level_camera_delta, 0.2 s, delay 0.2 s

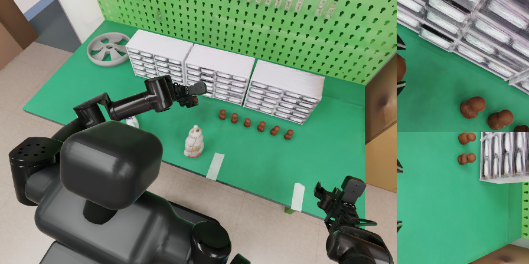R 477 846 245, 28 64 71, 93 0 -36, 53. L -21 909 710, 43 80 42, 15 40 -91, 34. Camera 1040, 0 87 50, 100 0 0

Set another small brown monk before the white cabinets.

R500500500500500500501 L562567511470460458466
